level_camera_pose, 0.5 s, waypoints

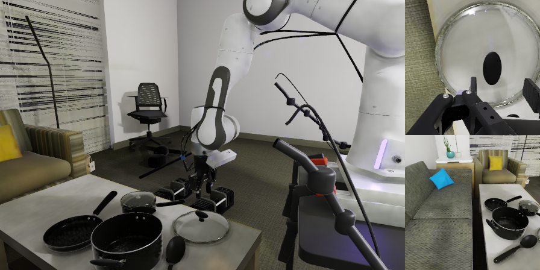R 5 447 918, 2 100 0, -67 1 -75, 59. Camera 596, 0 22 97, 100 0 0
R501612480502600500433501425059

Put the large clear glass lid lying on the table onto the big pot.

R499635482500600500439500421059
